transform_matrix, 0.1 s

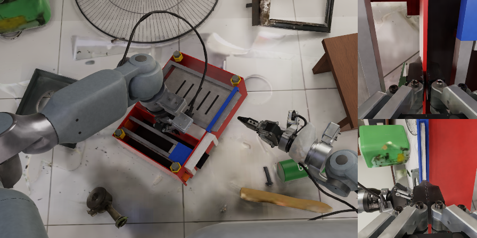R 410 -111 191, 54 77 -33, -19 -28 -94, 0. L 394 58 110, -20 -28 -94, -82 58 0, 3. Camera 105 62 1183, 30 -1 -96, -2 -100 0
right matrix: 0.818 -0.189 0.543 0.410 -0.575 -0.276 0.770 -0.111 0.005 -0.942 -0.334 0.191; gripper: 0.000
left matrix: -0.543 -0.817 -0.195 0.394 -0.767 0.577 -0.279 0.058 0.341 -0.002 -0.940 0.110; gripper: 0.003

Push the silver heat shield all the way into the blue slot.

right matrix: 0.817 -0.189 0.544 0.412 -0.576 -0.280 0.768 -0.110 0.008 -0.941 -0.338 0.188
left matrix: -0.544 -0.816 -0.195 0.394 -0.768 0.577 -0.278 0.058 0.340 -0.002 -0.941 0.110; gripper: 0.000
